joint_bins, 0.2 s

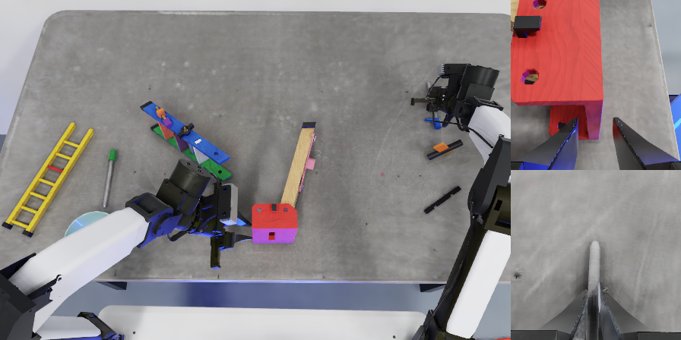R joints -14 137 101 -9 -12 -10, 601 -428 16, 69 1 -73, 2 -100 0, 7. L joints -34 85 45 -19 35 46, 219 38 86, 1 -71 -71, -100 -1 0, 23. Camera 13 15 839, 41 1 -91, 2 -100 0

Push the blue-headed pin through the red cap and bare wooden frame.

128 124 131 122 128 129 0 138 124 134 117 134 118 68
